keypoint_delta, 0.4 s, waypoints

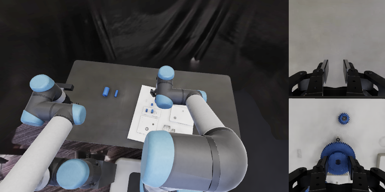R 115 880 412, 0 100 0, 97 -1 -23, 31. L -396 812 309, 1 100 0, 100 -1 -10, 25. Camera 951, 2 90 44, 100 -2 0

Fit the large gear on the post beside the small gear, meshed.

R507508530530499492470499507 L500500500496500500505500499
